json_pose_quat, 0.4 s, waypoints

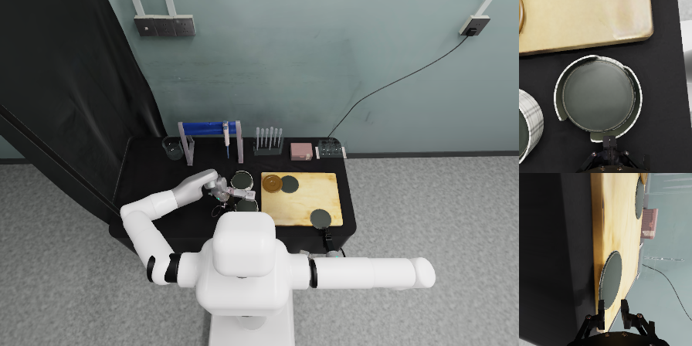R 258 -355 52, 90 7 -42, 42 3 91, 22. L 367 82 44, -1 -28 -96, -100 5 -1, 0. Camera -153 -29 1329, 49 -1 -87, 2 -100 2
{"right": {"position": [0.258, -0.355, 0.052], "rotation": [0.365, 0.573, 0.620, 0.393], "gripper": 0.022}, "left": {"position": [0.367, 0.082, 0.044], "rotation": [0.102, 0.681, -0.718, 0.101], "gripper": 0.000}}

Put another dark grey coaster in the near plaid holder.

{"right": {"position": [0.272, -0.356, 0.027], "rotation": [0.367, 0.574, 0.617, 0.394], "gripper": 0.021}}
